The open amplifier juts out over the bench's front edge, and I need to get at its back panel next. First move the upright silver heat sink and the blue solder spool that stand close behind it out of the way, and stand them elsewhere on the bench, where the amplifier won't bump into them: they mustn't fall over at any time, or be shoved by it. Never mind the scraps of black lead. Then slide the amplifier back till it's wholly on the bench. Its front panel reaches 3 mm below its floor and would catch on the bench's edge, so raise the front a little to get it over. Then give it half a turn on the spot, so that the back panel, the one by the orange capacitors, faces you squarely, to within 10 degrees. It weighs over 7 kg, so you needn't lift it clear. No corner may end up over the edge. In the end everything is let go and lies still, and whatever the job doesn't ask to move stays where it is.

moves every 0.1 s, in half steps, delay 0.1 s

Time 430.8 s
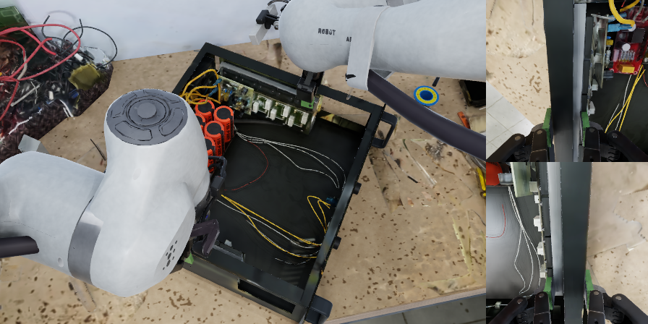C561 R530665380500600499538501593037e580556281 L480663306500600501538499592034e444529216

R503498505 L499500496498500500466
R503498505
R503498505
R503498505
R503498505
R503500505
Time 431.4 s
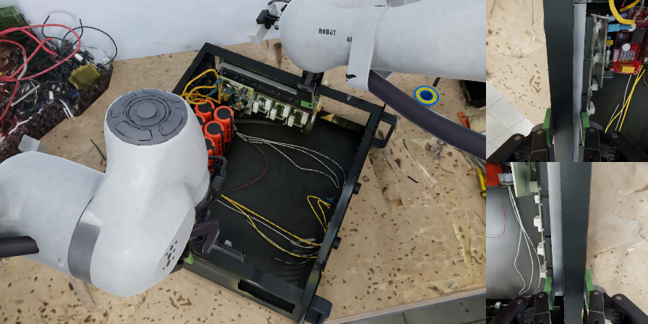C561 R530665380499600500538501593037e580556281 L480663306500600501538499592034e444529216

R503500505
R503498505
R503498505
R503500505
R503500505
R501498504
R501500504
R503500505
R501500504
R501500504
R501500504
R501500504
R500492502 L500494500
R498486502500502498490 L502488502
R497480504 L501482504
R497472504 L501476506500498498490
R493466505 L503472507
R491460509 L507466509
R488454510 L509460509
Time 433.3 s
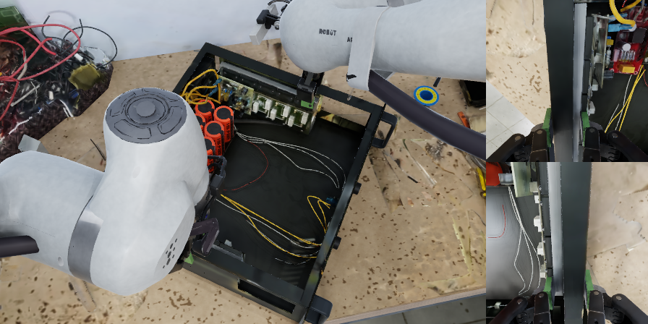C561 R530665380499600500538501593037e580555281 L480663306500600500538500592034e444529216

R484448512 L511454510
R482440513 L513450510
R477434515 L515444510
R475428516 L516438513
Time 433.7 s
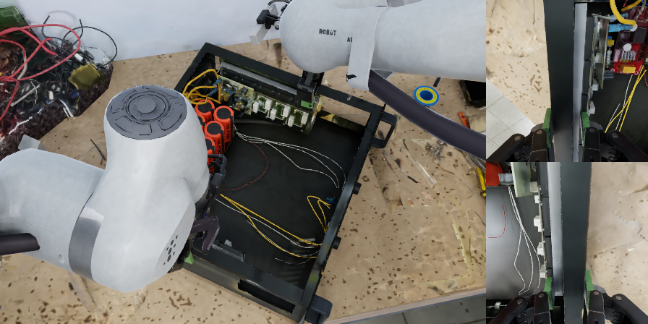C561 R530665380499600500538501593037e580555281 L480663306500600499538501593034e444529216

R473422518 L518434513
R469416519 L520428513507500497490
R466408521 L522424514509500497490
R462404522 L524418516509500497490
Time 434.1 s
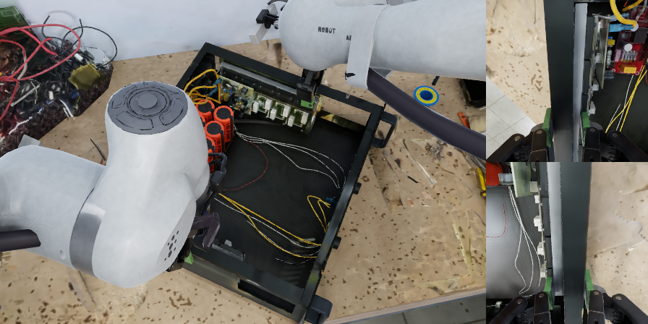C561 R530665380500600499538501593037e580556281 L480662306500600498538502593035e444529217

R460398524504502499490 L526414516509500497490
R458400524506502499490 L528414515509500497490
R456402523506502499490 L530416513511500498490
R500500500500500500490 L500500500500500500490
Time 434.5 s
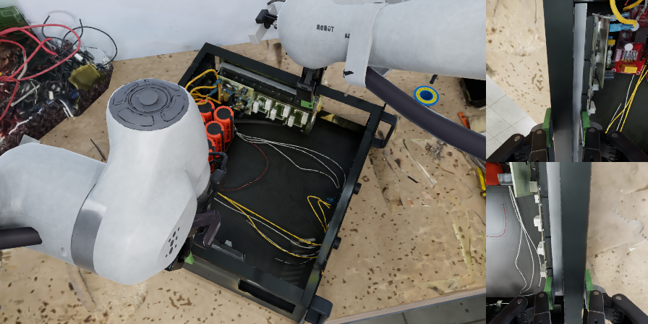C561 R530665380500600498538502592037e579556281 L480662306500600497538503593035e444529217

hold
R510500500 L493498507
R510500500 L493498507
R510500500500500500517 L493498507500500500519
R510500500500500500517 L493498507500500500519
R510500500500500500517 L493498507500500500519
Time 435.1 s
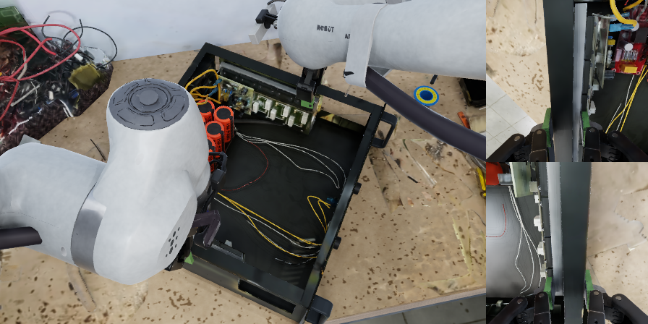C561 R530665380500600498538502592040e580556281 L480662306500600496538503593037e444529217

R507500495498500500510 L496498512502500498513
R498502486 L503494519507502497500
R498502486 L509494520507502497500
R498504486 L511494518507502497500
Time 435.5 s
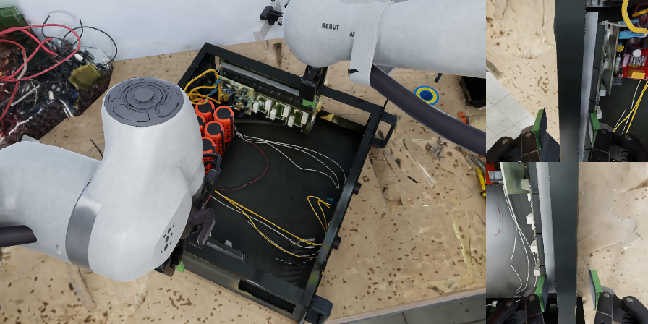C561 R531665382499600500538501592054e580556281 L477663305499600494537506593053e444529217

R498504486 L510498514507502497500
R496504487 L509500509
R494502489 L506502503
R491502491 L504504499
